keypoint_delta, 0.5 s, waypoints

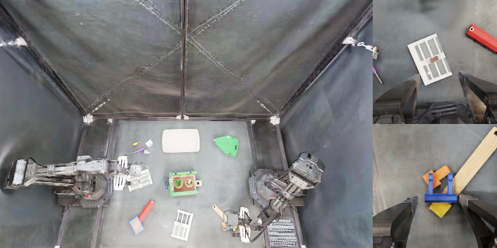R 262 1216 17, -45 89 -8, 14 16 98, 59. L -238 1077 232, 35 94 0, 0 0 -100, 55. Camera 1243, 2 90 44, 100 -3 0

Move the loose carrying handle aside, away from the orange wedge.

R498500501498500498501501507 L502499500497501496496502505
